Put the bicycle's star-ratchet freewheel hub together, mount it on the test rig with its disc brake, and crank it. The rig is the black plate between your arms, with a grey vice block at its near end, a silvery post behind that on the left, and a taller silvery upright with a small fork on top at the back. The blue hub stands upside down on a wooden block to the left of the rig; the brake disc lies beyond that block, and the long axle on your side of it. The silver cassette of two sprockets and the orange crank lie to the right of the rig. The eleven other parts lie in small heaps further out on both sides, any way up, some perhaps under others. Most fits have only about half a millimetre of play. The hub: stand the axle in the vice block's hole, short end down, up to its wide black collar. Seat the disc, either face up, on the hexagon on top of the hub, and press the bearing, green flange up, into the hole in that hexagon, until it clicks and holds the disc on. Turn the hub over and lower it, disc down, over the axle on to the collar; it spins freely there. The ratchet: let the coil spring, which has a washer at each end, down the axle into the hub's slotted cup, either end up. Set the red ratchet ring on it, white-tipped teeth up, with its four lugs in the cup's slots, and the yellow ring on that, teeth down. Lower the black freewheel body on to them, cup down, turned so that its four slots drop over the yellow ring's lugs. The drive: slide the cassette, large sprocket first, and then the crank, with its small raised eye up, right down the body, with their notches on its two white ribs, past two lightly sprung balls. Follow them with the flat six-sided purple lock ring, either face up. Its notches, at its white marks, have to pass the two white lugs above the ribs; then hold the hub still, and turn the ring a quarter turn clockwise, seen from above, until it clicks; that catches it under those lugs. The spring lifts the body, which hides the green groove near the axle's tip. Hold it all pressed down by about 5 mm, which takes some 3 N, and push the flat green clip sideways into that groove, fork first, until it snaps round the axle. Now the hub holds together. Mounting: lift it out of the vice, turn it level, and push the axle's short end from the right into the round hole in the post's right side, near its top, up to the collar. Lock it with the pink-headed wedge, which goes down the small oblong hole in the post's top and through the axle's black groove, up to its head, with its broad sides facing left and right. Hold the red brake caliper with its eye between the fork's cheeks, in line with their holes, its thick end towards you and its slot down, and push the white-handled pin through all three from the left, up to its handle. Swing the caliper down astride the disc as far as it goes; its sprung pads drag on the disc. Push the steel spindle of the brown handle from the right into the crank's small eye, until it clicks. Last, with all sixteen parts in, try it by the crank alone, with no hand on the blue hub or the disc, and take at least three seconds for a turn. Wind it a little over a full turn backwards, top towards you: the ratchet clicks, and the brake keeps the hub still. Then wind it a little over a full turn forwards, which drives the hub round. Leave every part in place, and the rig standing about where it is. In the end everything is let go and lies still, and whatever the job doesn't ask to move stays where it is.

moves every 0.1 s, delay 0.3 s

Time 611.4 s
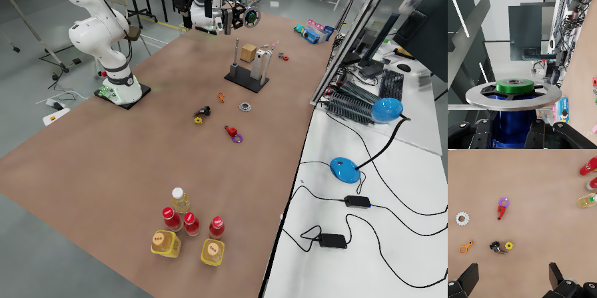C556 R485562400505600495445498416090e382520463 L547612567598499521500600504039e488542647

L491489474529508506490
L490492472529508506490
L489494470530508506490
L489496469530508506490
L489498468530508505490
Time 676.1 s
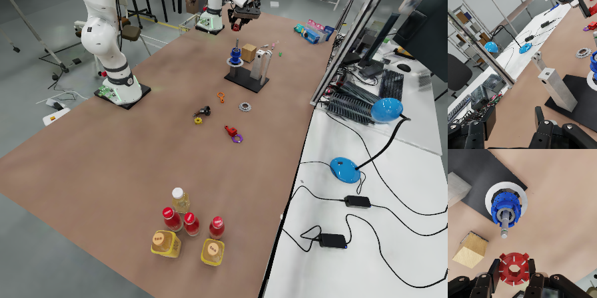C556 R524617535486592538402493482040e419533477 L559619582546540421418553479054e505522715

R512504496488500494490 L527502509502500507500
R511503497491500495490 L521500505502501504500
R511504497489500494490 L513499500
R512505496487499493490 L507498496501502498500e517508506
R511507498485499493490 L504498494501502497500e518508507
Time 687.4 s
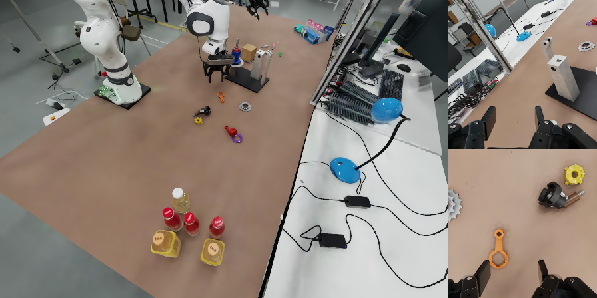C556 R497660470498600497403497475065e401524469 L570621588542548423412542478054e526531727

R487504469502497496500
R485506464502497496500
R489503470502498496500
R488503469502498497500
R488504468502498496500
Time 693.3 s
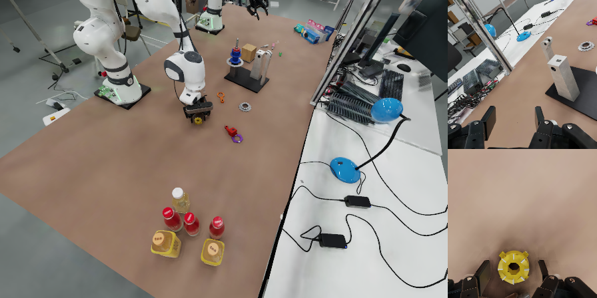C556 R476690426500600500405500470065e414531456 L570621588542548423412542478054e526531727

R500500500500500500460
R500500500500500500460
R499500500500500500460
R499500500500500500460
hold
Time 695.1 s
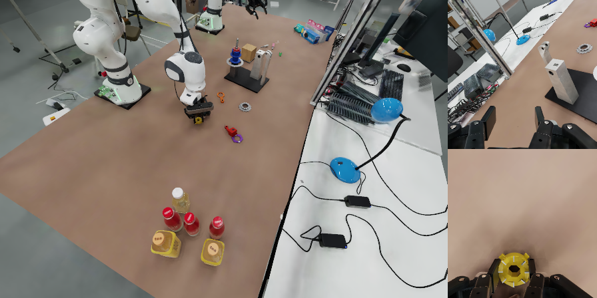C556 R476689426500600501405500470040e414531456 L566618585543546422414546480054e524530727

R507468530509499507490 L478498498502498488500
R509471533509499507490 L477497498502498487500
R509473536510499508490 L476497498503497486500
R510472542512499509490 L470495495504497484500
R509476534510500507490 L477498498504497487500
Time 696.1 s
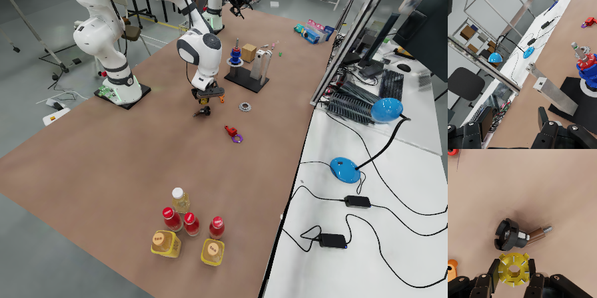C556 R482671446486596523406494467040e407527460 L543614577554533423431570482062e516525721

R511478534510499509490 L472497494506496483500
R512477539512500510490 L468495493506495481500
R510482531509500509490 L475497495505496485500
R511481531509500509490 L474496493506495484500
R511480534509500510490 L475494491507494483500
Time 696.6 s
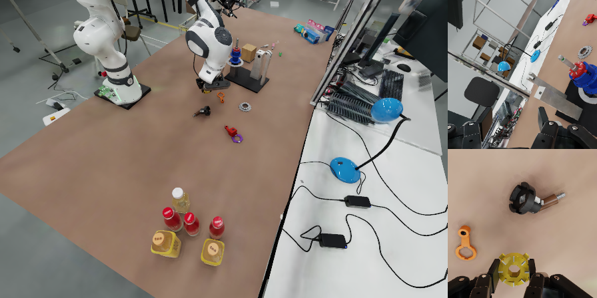C556 R486662459479591535407492465040e408527461 L530612573560525424444581483062e510522713

R513476539511500511490 L470490488507493481500
R511481530508500509490 L476492490506494484500
R511480531508500510490 L477493489506494484500
R511479533508501511490 L479494489506493484500
R512475538510501512490 L477491488507492482500
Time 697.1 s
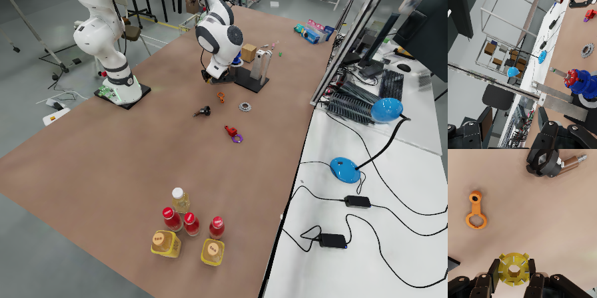C556 R490655472472584547408490461040e412529461 L516609569565517426459590485062e503520704

R510480529507501511490 L483492491506493485500
R511480530507500511490 L496494485506494487500
R511479532507500512490 L510496481505493489500
R512476538509501512490 L521495477505492489500
R510481529506501511490 L522495482504493490500
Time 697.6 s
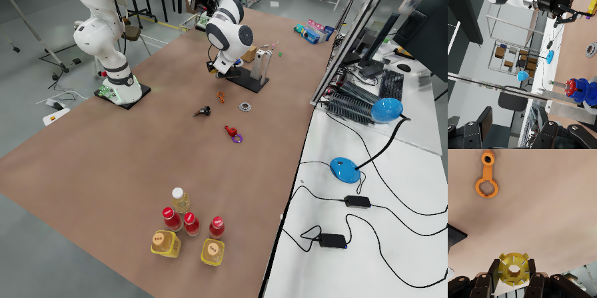C556 R494648484465575557410489459040e418533461 L505608564569510428474596488062e494520693

R510480530507500511490 L520496490504494492500
R510478532507500512490 L516496497503495494500
R512475537509500513490 L513495501503495495500
R510481528506500511490 L512493503503496495500
R510481529506500511490 L512493503503496496500
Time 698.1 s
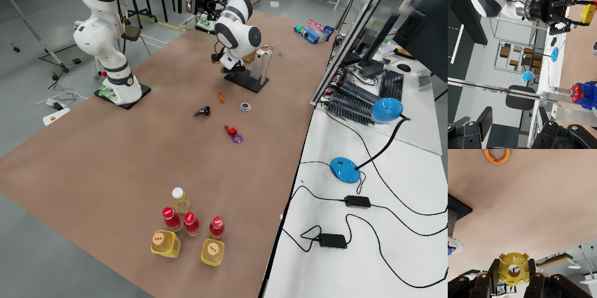C556 R498641496459564565411488456040e423536460 L507608557572507431481598490062e489521686

R510479531507500512490 L511494504502496497500
R511475536508499513490 L507496504501497498500
R509481528506499512490 L503498504
R510481529506499512490 L500500503
R510480531507499513490 L498500502
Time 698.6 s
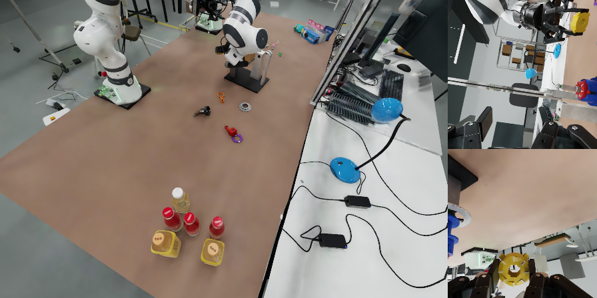C556 R502633509455551573412488454040e429541460 L509607556574505432484598491062e488522685

R511478534507499513490 L498500502
R511476537508498513490 L498500501
R512476539508498513490 L498500501
R509482529505498512490
R509483529505497512490
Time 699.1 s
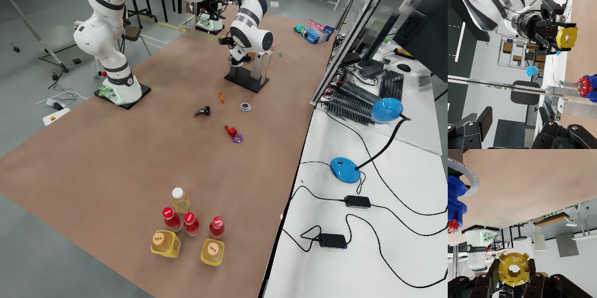C556 R507626521451537579413488452040e435547460 L510607557575505434485599491062e488522685

R509481531506497512490
R507484525505497511490
R507484528505497511490
R507484528505497511490
R507484529505497511490
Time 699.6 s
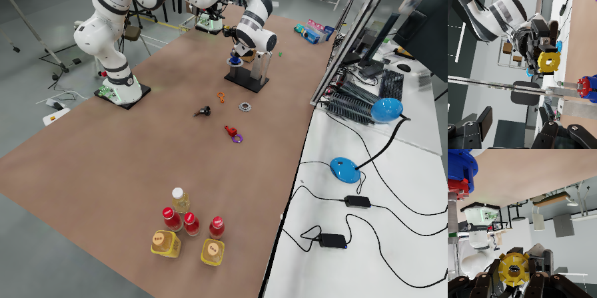C556 R511618533448522583414488450040e440554461 L510606557574505433485599491062e488522685

R504489521502496510490
R503491518501496509490
R502492516500496509490
R502492515500497509490
R500493514500496508490
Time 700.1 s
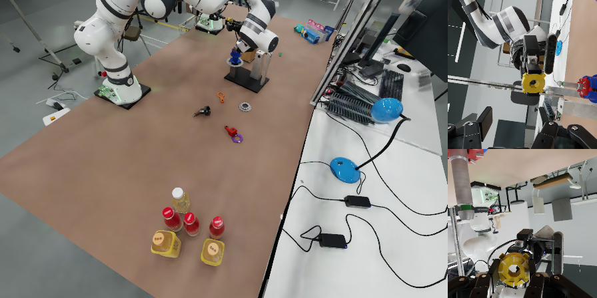C556 R515612543447510584415488448040e444560462 L510606557575505433485599491062e488522685

R499495512499496508490
R498496511499496507490
R498496510498496507490
R498496510498496507490
R498496510498496507490
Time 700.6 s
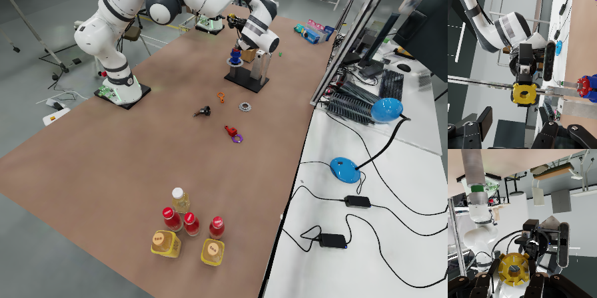C556 R517609548447503585416489448040e447564463 L510607557574505433485599491062e488522685

R497498508497496507490
R496500506496496507490
R495502504496496506490
R494502503496496506490
R494501502496496506490
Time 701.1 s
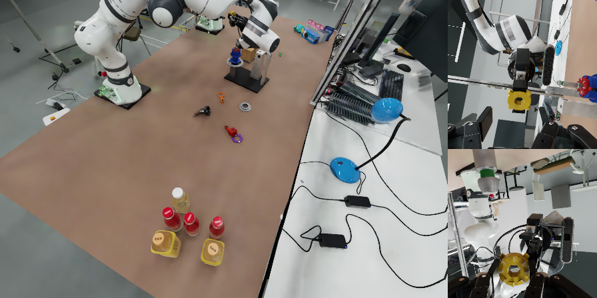C556 R518607550447500585416489447040e448566464 L510607557574505433485599491062e488522685

R494501503496496506490
R495502503496497505490
R497503502496498503490
R498503500497499501490
R499502498
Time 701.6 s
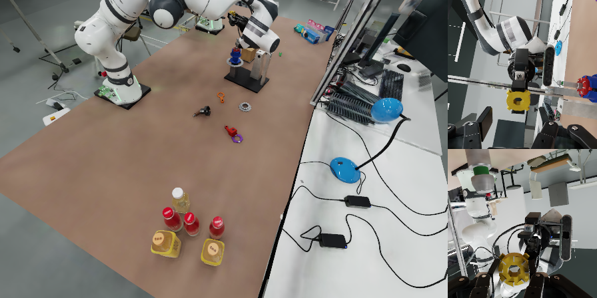C556 R517607551445499584417486446040e448567464 L510607557574505433485598491062e488522685

R500501497
R500501498
hold
hold
hold
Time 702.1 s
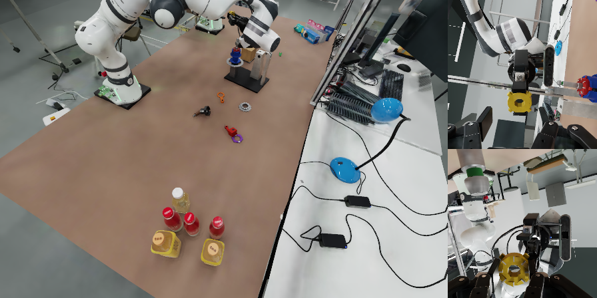C556 R517607551444500583418483445040e449568465 L510607557574505433485598491062e488522685

L508502493
L515504487
L517505484500499499500
L517506481
L514507478
L512506477
L511506478
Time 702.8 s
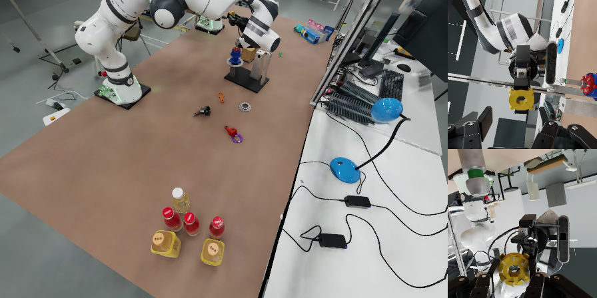C556 R517607551444500583418483445040e449568465 L513606557575504435486598490062e489522684

L510506479
L509505480
L508505482
L508505482
L508505482
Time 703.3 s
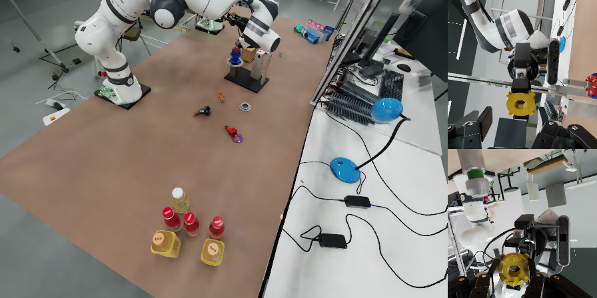C556 R517608551444500583418482445040e449568465 L517607553576504435486599490062e488522682

L506505484
L504505486
L503505487
L502505487
L502505488501502501460
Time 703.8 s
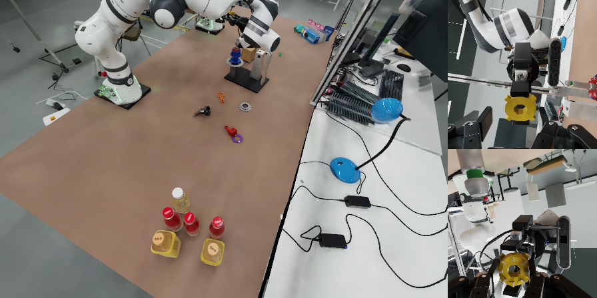C556 R517608551444500583418483445040e449568465 L519607551576504435486599490062e487523681

L502504490501501501460
L502503493500501500460
L500502496500500500460
L499499498500500499460
L499498499500500500460
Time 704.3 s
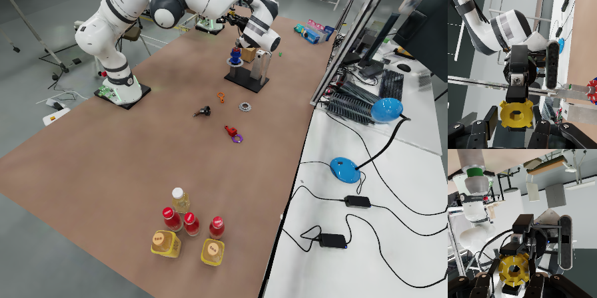C556 R517607551444500583418483445040e449568465 L520608549575505434485599491044e487523679

L499498500500500500460
R499499502 L499498500
R499499502 L499498500
R499499502 L499498500
R500499502 L499498500
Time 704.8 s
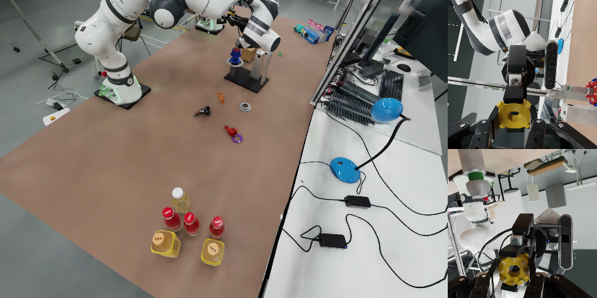C556 R517608551444501583418483445040e448568465 L520609548575505434485599491040e486524678

R500499502 L500498500
R500499502
R500499502
R501500502
R501500502
R501500502
R501500502
R501500502
R501500502
R501500502
R501500502
R501500502
R501500502
R501500502500500501514
R501500502500500501514
R501500502500500501514
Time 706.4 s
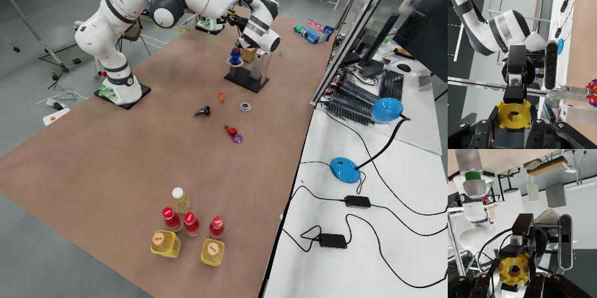C556 R516608550444501583418483445040e448567465 L520609548575505434485599491040e486524678

R502500500500500501508
R503500496 L500504504
R505499493 L500505505
R505499493 L500505505
R504499494 L500505505
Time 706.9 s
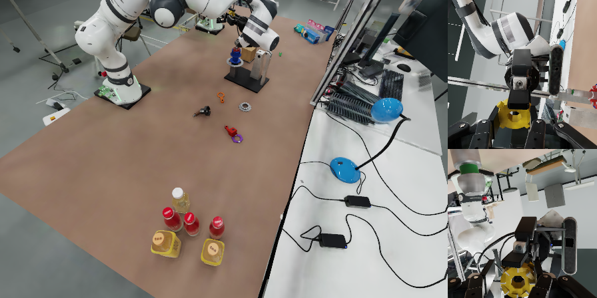C556 R515608553443500582419483444054e448567466 L520607547575504434485598490040e486524678

R503499496 L500504504
R501499498 L500503503
L499501502
R508499488
R516499476
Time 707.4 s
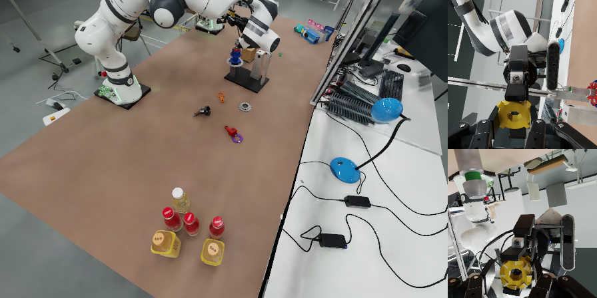C556 R517608551445500583418482446054e448568465 L520608548575505434486599491040e486524678

R521500468
R515504461499499495500 L502501497507499502490
R506508458497499491500 L504503494515498505490
R494511458495499486500 L506504490522498507490
R483511458493499482500 L510501486525498508490
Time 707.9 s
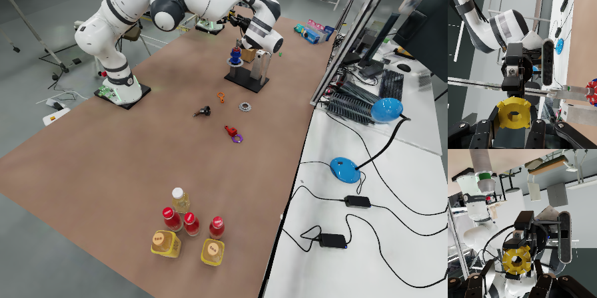C556 R521606546445500584417482446054e449569464 L520609548575506434486599492040e487524678

R475511457491498479500 L512500484526498508490
R468510456490498477500 L512501484526499508490
R465511455489499476500 L511504483526501508490
R463513455489499476500 L510505483526502508490
R467512467491499482500 L509505485519502505490
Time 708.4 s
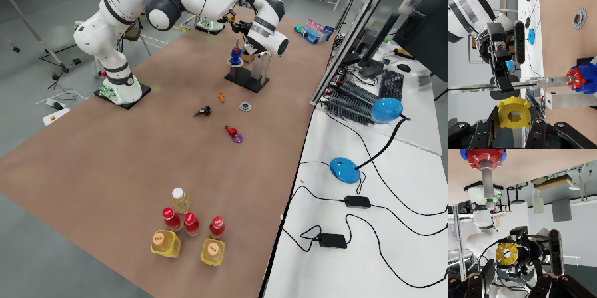C556 R522609530447512584415492448054e447566459 L521611546575530441477595519040e490523681

R466513467491499482500 L509505484518502505490
R466516465490498480500 L508508483519502505490
R469517470491498483500 L507509484516502504490
R467515465491497482500 L509508482517503504490
R466515462490496480500 L510510482518503505490
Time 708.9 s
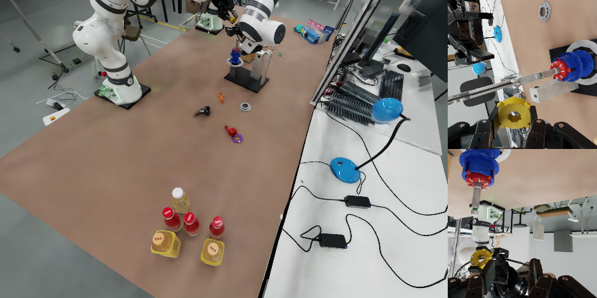C556 R515610516453532582415506448054e436550457 L523612544569553452468583545040e491523680

R469514466491496482500 L509509483516503504490
R467514463490495481500 L510509481516504505490
R466514461489494480500 L510510481517504505490
R468514465490494482500 L509510483515504505490
R467514463489494481500 L509509482515504505490
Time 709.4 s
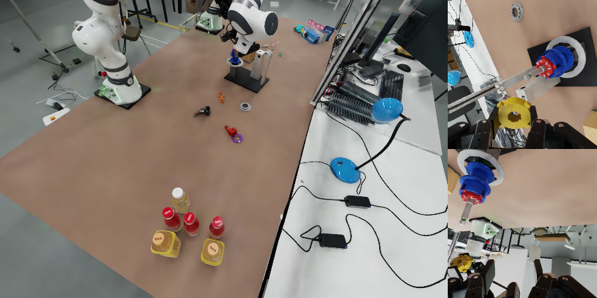C556 R508613504460548578418518446054e426539457 L524613542562569462463568563040e491524677

R466515460488493480500 L509510484517504505490
R468514465489493483500 L507510486515503504490
R466514463488492482500 L508510486516503504490
R466514460487491481500 L507512487517503505490
R469514464488492483500 L507511488515503504490
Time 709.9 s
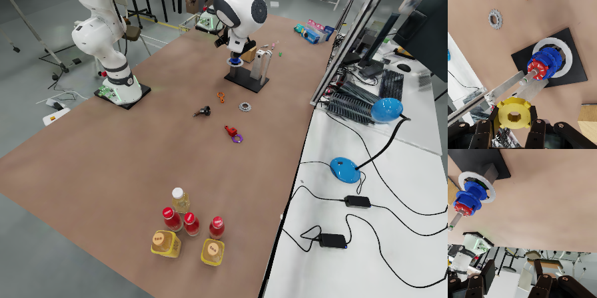C556 R502616491468564570424528441054e413530459 L526615539552581472462552577040e490526672

R468513463488491483500 L507511488515503505490
R469513464488491484500 L507512489514503505490
R470513465488491485500 L506512490514503505490
R474511473490492488500 L505511491511502503490
R479509483492493492500 L505513491513503505490
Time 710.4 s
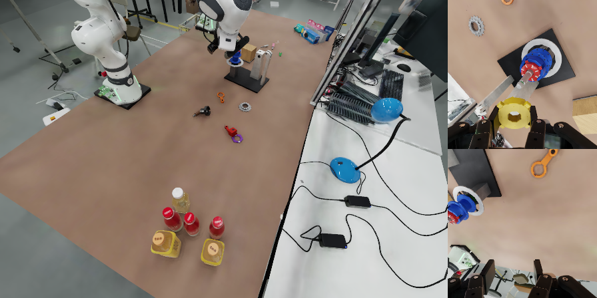C556 R495618479478576561433533434054e401524462 L527616536543588482463535586040e489529665

R484508490494494495500 L504514491515504507490
R488508493495494496500 L505515490517505509490
R490509494495494497500 L506516489517505510490
R491509494496494497500 L506518489517505510490
R491508494496494497500 L504519490516505510490
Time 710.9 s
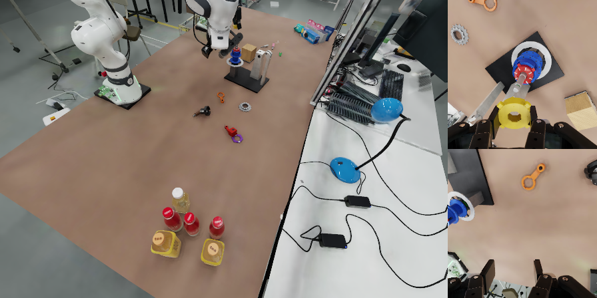C556 R490619472484582555438535430054e392522464 L527618535534594492466520592040e490533658

R493506496497496498500 L503520491512504506490
R495503498498497499500 L502521491508502503490
R497501499 L501520494506501501490
L500520496505500500490
L501518498504499500490
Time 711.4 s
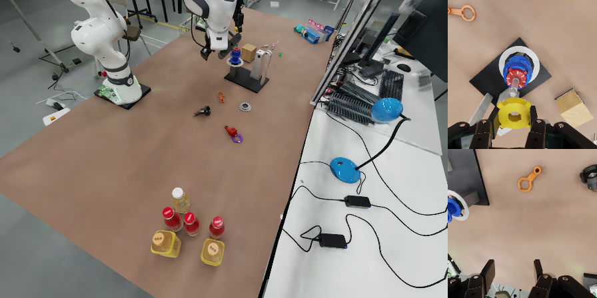C556 R488621471483584552442534426054e391521464 L529621534523597504471502596040e493540649

L502515499504499500490
L502513499503499500490
L502511499503499500490
L502510499503499500490
L502510499503499500490
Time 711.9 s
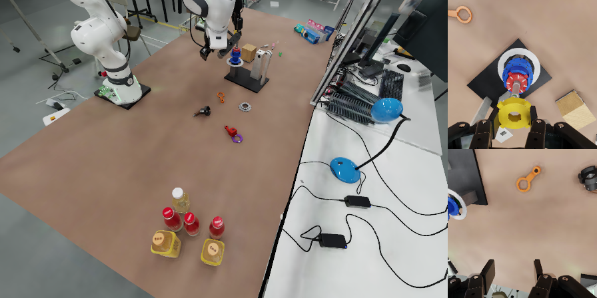C556 R488621471483584551443534425054e390521465 L528624533522597506472500596040e493542646

L502510499503499500490
L502509499503499500490
L502507498
L501503498
hold
L499498500
L499497501
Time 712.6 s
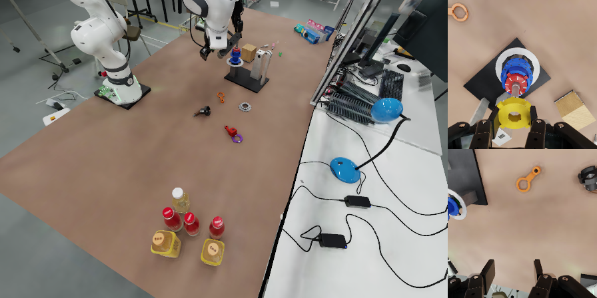C556 R488621471483584551443534425054e390521465 L529627533522597509472498596040e493544645

L500498502
L500499502
L500500502
R501498501 L500500502
R501498501 L500500502
